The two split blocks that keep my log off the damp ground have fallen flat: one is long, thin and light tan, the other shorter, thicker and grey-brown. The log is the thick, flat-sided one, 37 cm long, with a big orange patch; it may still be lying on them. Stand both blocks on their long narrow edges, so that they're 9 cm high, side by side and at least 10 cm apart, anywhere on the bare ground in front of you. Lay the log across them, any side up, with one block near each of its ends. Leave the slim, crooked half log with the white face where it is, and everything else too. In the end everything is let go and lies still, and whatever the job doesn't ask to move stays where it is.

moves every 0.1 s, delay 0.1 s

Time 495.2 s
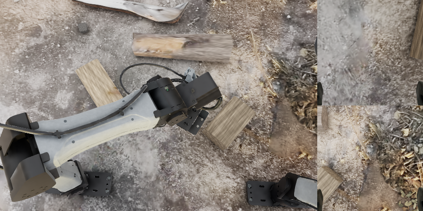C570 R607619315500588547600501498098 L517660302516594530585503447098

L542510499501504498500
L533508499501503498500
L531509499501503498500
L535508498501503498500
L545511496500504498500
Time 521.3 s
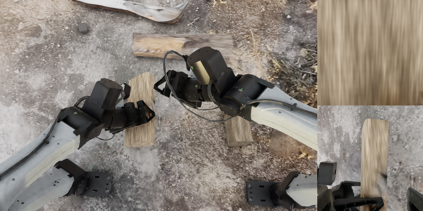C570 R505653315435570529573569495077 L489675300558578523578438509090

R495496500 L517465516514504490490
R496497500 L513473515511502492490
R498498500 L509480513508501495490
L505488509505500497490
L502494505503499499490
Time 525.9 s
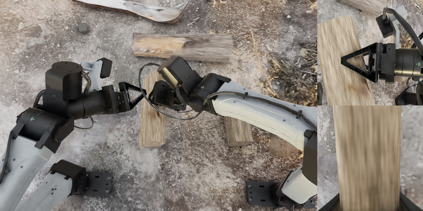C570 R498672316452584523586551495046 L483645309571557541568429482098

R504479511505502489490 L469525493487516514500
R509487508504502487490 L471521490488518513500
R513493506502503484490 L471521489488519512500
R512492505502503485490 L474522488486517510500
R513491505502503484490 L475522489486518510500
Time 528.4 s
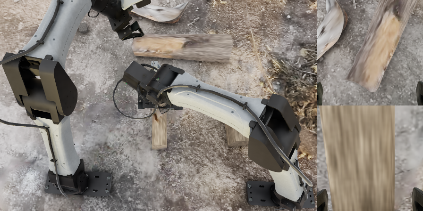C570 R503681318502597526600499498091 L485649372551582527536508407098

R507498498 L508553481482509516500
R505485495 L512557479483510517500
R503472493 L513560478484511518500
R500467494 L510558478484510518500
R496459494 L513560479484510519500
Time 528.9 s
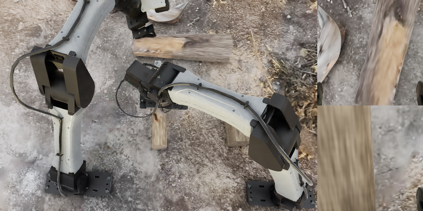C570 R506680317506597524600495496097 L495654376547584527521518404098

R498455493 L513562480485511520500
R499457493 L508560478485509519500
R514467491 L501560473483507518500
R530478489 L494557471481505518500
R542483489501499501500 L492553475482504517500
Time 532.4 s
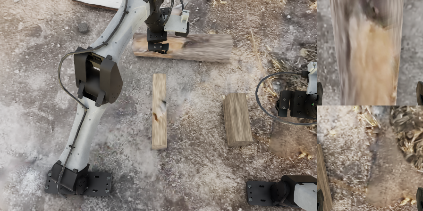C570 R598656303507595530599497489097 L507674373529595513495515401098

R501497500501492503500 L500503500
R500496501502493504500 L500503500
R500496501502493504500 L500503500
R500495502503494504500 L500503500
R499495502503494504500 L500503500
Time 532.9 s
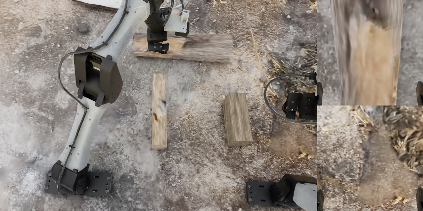C570 R602656302506595529600497491097 L507674373529595513495515401098

R498495503503494503500 L500502500
R495495503503494503500 L500502500
R493495504503495503500 L500503499
R492495504503495504500 L499505499
R492495504503496504500 L499505498
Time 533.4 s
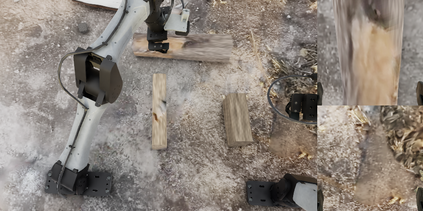C570 R604656302506595529600497492097 L507673373529595514495516401098

R492495504503496504500 L499505498
R492495504503496504500 L499505498
R494495504503497503500 L499505498
R496495503503498502500 L500504499
R498496503
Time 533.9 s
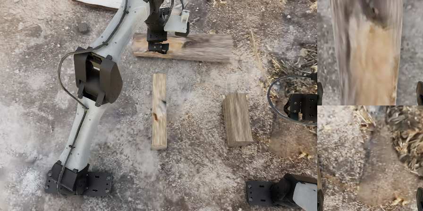C570 R602656302502595530600500495097 L507674373529595513495515401098

R499497503
R500498503
R501498503
R501498503
R501498502
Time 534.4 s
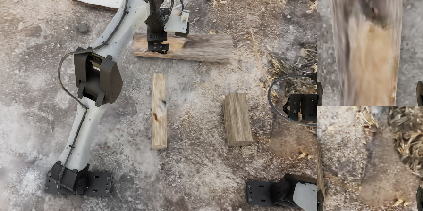C570 R601655302501595531600501496097 L507674373529595513495515401098

R501499502
hold
hold
hold
hold
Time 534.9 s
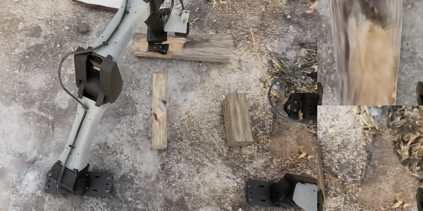C570 R602655303501595532600500496097 L507675373529595513495515401098

hold
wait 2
L501501503
L501505506
L504514506
L506522503
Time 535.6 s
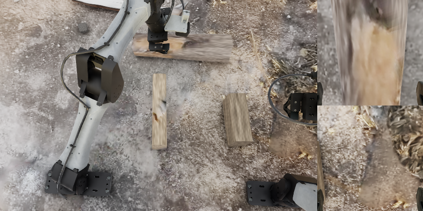C570 R602655303501595532600500496097 L508676374529595513496515401098

L507526503
L509529505
L512530505
L513531505
L512528505
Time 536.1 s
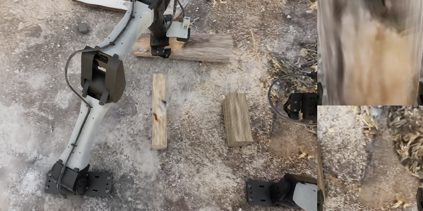C570 R602655303501595532600500496097 L510686375529595512496514401098

L510525505
L507517504
L504509502
L504508502
L503508502
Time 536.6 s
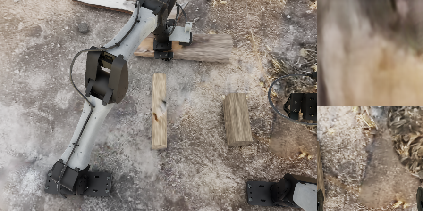C570 R602655303501595532600500496097 L512692376529595512496514401098

L503508502502500500460
L503508502502500500460
L503508502502500500460
L503508502502500500460
L503508502501500500460
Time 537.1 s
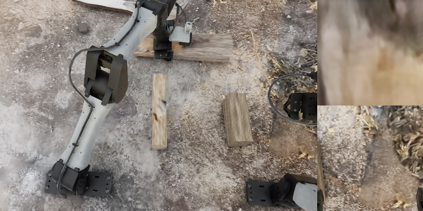C570 R602655303501595532600500496097 L512692375529595512496514401094

L503508502
L503508502
L504500502502501500490
L504493501503501499490
L505479500505501499490
L506465499506501498490
L507452498508501497490
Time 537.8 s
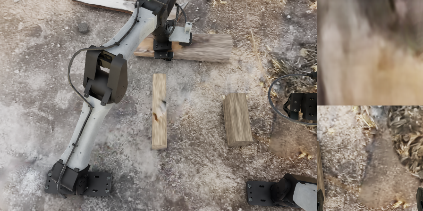C570 R602655303501595532600500496097 L512691375530595513496515401094

L508439497509501497490
L509425496511501496490
L509425498511502496490
L509426499512503495490
L509426501512504495490
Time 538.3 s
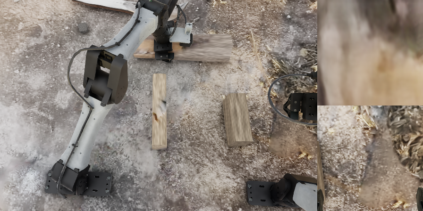C570 R602655303501595532600500496097 L512691374527595512499513401094

L510427502513504494490
L510427502513504494490
L510427503513505493490
L510429504513505493490
L512418506515504491490
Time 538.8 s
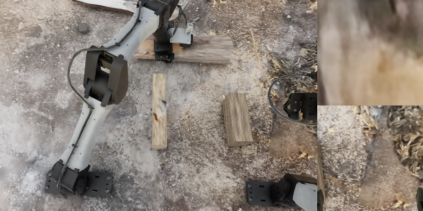C570 R602655303501595532600500496097 L511690372525596511498511401094

L512423511516502490490
L511433514515500490490
L509446514513499490490
L508456515511498490490
L507460516511498490490
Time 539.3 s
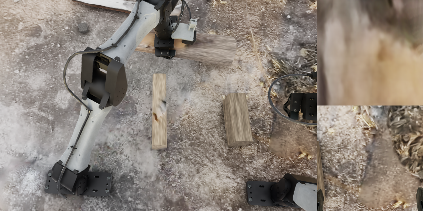C570 R602655303501595532600500496097 L512680370525596513493515401094

L508459516511498490490
L508460516511498490490
L509465515510498491490
L509475513508498492490
L508487511505499494490
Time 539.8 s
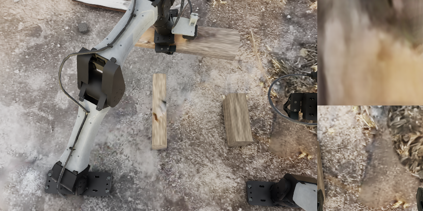C570 R602655303501595532600500496097 L513672371529594519494522403094

L506499508502499496490
L503505505
L501509503
L500509503
L500509502
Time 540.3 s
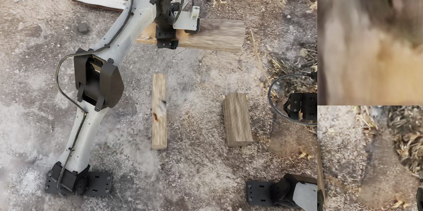C570 R602655303501595532600500496097 L515667373534591523496526403094

L500509501
L500509500
L501509500
L500509500
L500509499
L500509499
L502503491496500500490
L503496482494500500490
L506484465490500499490
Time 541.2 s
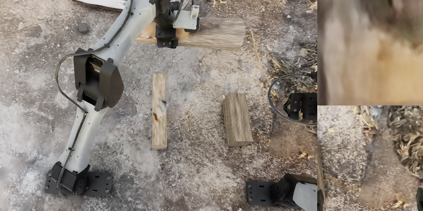C570 R602655303501595532600500496097 L515667374534591524496526404094

L507474450487499498490
L508471440489500498490
L510467433492501498490
L512460434497502498490
L512458457502502496490
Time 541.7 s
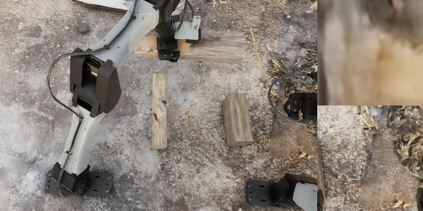C570 R602655303501595532600500496097 L515669358531595510499511401094

L511464464505501495490
L509474464505500496490
L503483455503499499490
L499485463
L503484463504500501490
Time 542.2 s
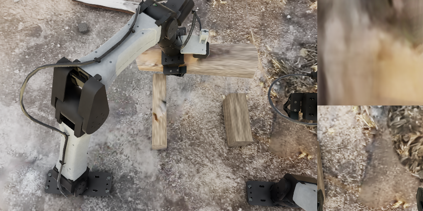C570 R602655303501595532600500496097 L520664342534593509498510401094

L505482463506499500490
L503483459507498500490
L500482468506499501490
L500485469507499501490
L501489469507498501490
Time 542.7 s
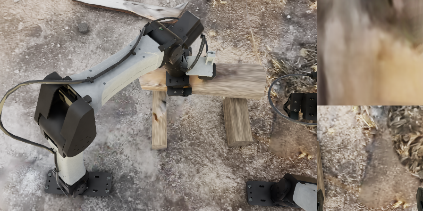C570 R602655303501595532600500496097 L523663326535593507496509401094

L498493464507497503490
L497500463507497504490
L501504464508497502490
L500509475509497501490
L498510487509496501490
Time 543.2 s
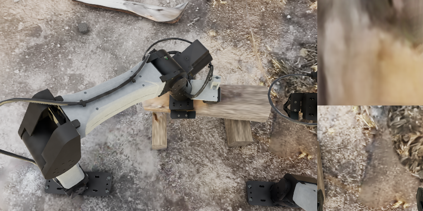C570 R602655303501595532600500496097 L525666309534594507495509401094

L497508501510496500490
L495508507510496501490
L492511508509497503490
L490515508508496504490
L490518507507497504490
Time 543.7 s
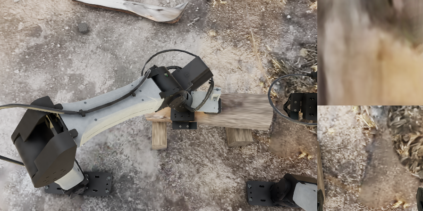C570 R602655303501595532600500496097 L526669305537592510497512401094

L491521506506498504490
L491521505505498505490
L492521505504498505490
L492521505504498506490
L492521505504498506490
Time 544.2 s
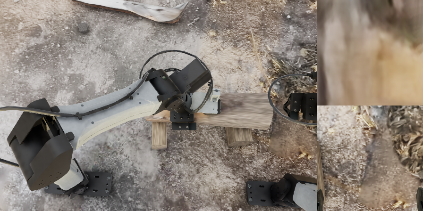C570 R602655303501595532600500496097 L526669305538592512498514401094

L492521505504498506514
L492520505504498506500
L492519505503499505500
L487520503501498508500
L482514501501498510500
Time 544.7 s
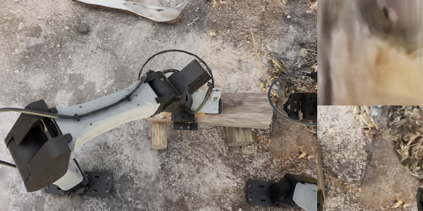C570 R602655303501595532600500496097 L528668306543589514498517401098

L478508499501497512500
L472502498500497513500
L469495497500497513500
L466490495500497514500
L463489494500497515500
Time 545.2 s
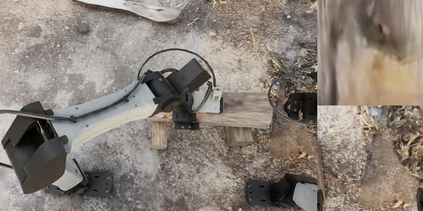C570 R602655303501595532600500496097 L529665306547587515498518402098

L456480491499496517500
L449473489498496518500
L445477487497496520500
L443490483494496523500
L447515482492497527500
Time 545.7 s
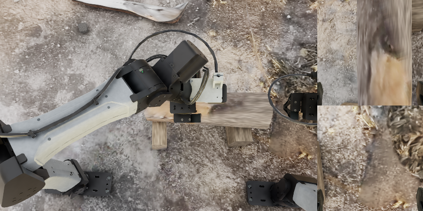C570 R602655303501595532600500496097 L528643306556580521501524403098

L452531483490498528500
L455538486491498528500
L458537488492498526500
L460535489493498525500
L461534490493498524500
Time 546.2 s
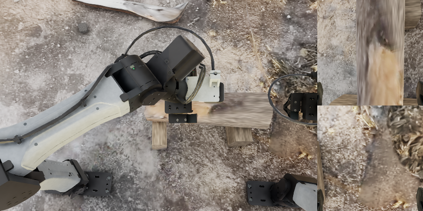C570 R602655303501595532600500496097 L524641305553582520501523403098

L463533490493498523500
L466530490493498521500
L471526488493498518500
L475520487493499515500
L480514487493499511500
